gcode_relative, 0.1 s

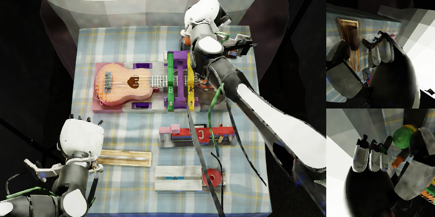R 642 -115 53, 2 0 -100, -100 -7 -2, 43, tips 40 109 71, 45 44 84, 26 79 3, 39 82 -12, 57 74 -22. L 345 214 18, 2 -1 -100, 100 -4 2, 33, tips 23 -101 81, 24 -46 86, 19 -76 14, 35 -76 4, 52 -75 -7. Camera 151 -9 869, 34 3 -94, 1 -100 -3

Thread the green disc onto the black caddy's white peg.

T1 G91 G1 X0.6 Y0.9 Z1.7 A-0.2 B-0.4 C0.0 S54.2
T2 G91 G1 X0.3 Y0.0 Z-0.1 A0.0 B0.0 C0.0 S0.0
T2 M100 (thumb) 0.2 2.0 -0.6
T2 M100 (index) 0.1 -1.8 -0.8
